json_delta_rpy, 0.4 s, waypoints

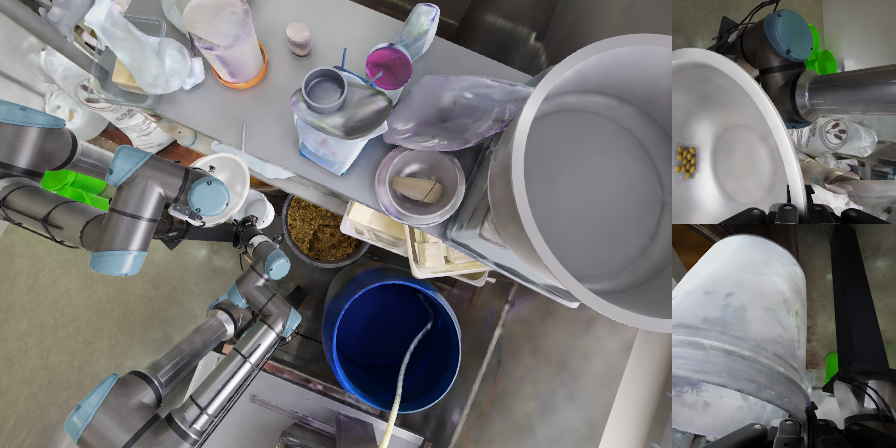R 229 50 191, -11 77 -63, -97 -22 -11, 7. L 272 170 433, -14 65 -74, -17 72 67, 5. Camera 413 -270 1187, 6 6 -100, 70 -72 0

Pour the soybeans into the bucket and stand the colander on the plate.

{"right": {"position": {"x": 0.2, "y": -0.2, "z": 0.3}, "grip": 0.00}, "left": {"position": {"x": 5.0, "y": -23.9, "z": 8.9}, "rotation": {"roll": 6.6, "pitch": 1.2, "yaw": -0.3}, "grip": 0.00}}
